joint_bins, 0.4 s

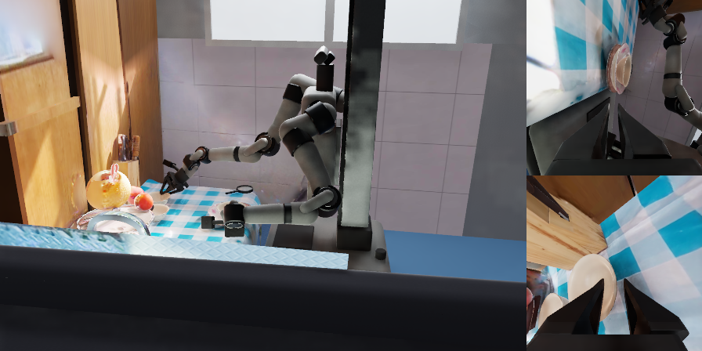R joints -14 -25 24 -69 4 41 2, 691 -122 42, 72 14 -68, -29 -83 -47, 30. L joints 30 44 30 -117 93 89 -18, 321 206 87, 19 -89 -41, 9 -40 91, 13. Torso joints 154. Base. Camera -12 1772 842, 14 -93 -34, -99 -14 0

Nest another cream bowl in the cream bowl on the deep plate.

128 129 128 128 128 128 127 92 128 128 128 128 128 128 128 39 128 128 128 128
